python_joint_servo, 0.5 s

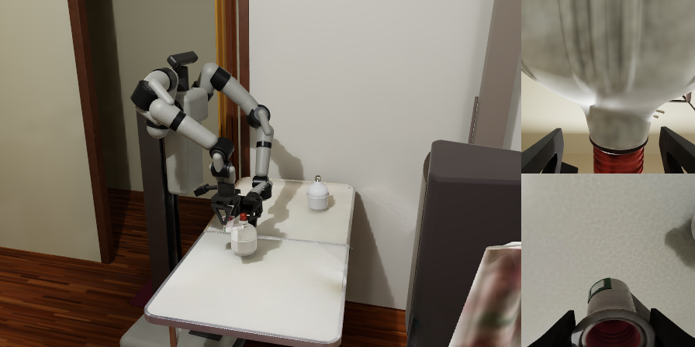R joints -80 70 -94 -95 -64 -54 -21, 314 -325 223, -1 0 -100, -1 100 0, 46. L joints -54 6 -119 -64 -121 47 7, 299 -154 151, 4 -98 -20, 100 4 0, 59. Camera 922 -1650 914, -32 88 -34, 94 35 0
right.servo_j([-1.389, 1.217, -1.643, -1.658, -1.123, -0.935, -0.373])
right.gripper.move(0.046)
left.servo_j([-0.934, 0.109, -2.082, -1.124, -2.106, 0.823, 0.122])
left.gripper.move(0.059)

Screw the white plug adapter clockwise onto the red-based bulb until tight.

right.gripper.move(0.000)
left.servo_j([-1.015, 0.203, -2.093, -1.299, -2.018, 0.785, 0.100])
left.gripper.move(0.060)
